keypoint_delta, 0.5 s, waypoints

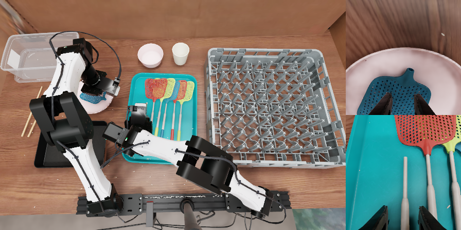R -128 751 254, 7 68 73, 100 -2 -7, 26. L -307 729 362, -2 100 -2, -24 -3 -97, 22. Camera 793, 0 94 33, 100 1 0

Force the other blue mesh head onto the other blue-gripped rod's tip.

R500500500496500500505500500 L506499504507502507507500497
